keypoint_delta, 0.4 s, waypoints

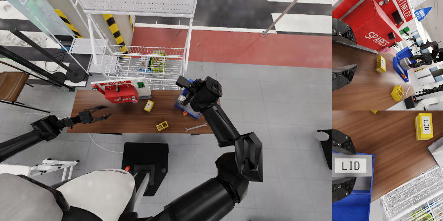R 130 699 265, -22 97 11, 46 0 89, 45. L -398 705 185, 89 26 37, 24 41 -88, 43. Camera 854, 0 97 26, 100 0 0

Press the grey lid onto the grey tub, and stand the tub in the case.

R513503507520499543481499463 L500500500501502496499498504
